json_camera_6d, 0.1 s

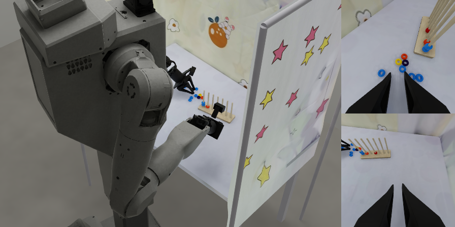R 202 63 1986, 45 8 89, 79 43 -44, 19. L 111 -117 2352, 71 63 32, -28 66 -69, 29. Base. Camera 1563, 0 -72 -69
{"right": {"position": [0.202, 0.063, 1.986], "rotation": [0.414, -0.901, -0.131, 0.790, 0.428, -0.439], "gripper": 0.019}, "left": {"position": [0.111, -0.117, 2.352], "rotation": [0.647, -0.407, -0.645, -0.275, 0.664, -0.695], "gripper": 0.029}, "base": [0.000, 0.000, 0.000]}

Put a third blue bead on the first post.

{"right": {"position": [0.202, 0.063, 1.986], "rotation": [0.414, -0.901, -0.131, 0.791, 0.427, -0.439], "gripper": 0.020}, "left": {"position": [0.111, -0.111, 2.355], "rotation": [0.649, -0.407, -0.643, -0.274, 0.663, -0.697], "gripper": 0.030}, "base": [0.000, 0.000, 0.000]}
